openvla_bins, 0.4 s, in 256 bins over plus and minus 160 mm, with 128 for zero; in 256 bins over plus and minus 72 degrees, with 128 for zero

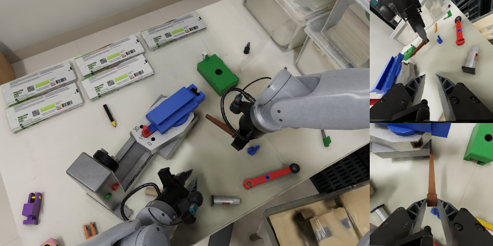R 142 32 817, -20 30 93, 61 -70 36, 21. L 14 131 776, 40 -41 82, 44 87 22, 22. Camera 809, 0 -46 -89

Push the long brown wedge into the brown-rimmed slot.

118 132 125 128 127 125 0 128 128 128 128 128 128 71
